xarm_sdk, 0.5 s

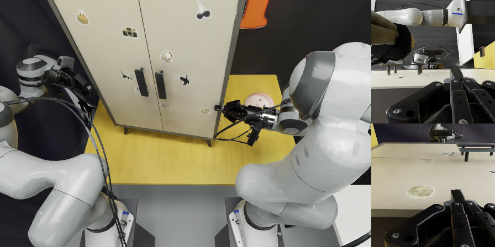R 377 -152 414, 31 95 -3, 1 3 100, 0. L 477 369 411, -53 -85 -3, 2 3 -100, 0. Camera -153 -26 1139, 53 0 -85, -1 -100 -1
right.set_servo_cartesian([376.8, -152.1, 414.4, 91.9, 0.0, 162.2])
right.set_gripper_position(3)
left.set_servo_cartesian([477.0, 369.0, 411.2, -91.9, 0.2, 148.1])
left.set_gripper_position(0)

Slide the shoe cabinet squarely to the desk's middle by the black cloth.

right.set_servo_cartesian([397.4, -165.4, 418.4, 91.9, -0.1, 161.4])
right.set_gripper_position(1)
left.set_servo_cartesian([501.2, 346.6, 410.7, -92.0, 0.1, 149.9])
